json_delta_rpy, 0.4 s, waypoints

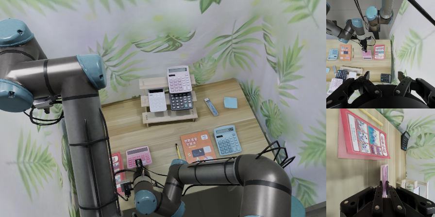R 352 210 88, 70 -2 -71, 71 -2 70, 12. L 445 399 537, 0 0 -100, 2 100 0, 87. Camera -23 191 1201, 50 -13 -86, -25 -97 0

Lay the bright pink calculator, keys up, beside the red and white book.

{"right": {"position": {"x": -20.6, "y": 0.2, "z": -25.0}, "rotation": {"roll": 0.3, "pitch": -0.4, "yaw": 0.1}, "grip": 0.43}, "left": {"position": {"x": 0.0, "y": -0.8, "z": -0.4}, "rotation": {"roll": 0.1, "pitch": 0.1, "yaw": 0.3}}}
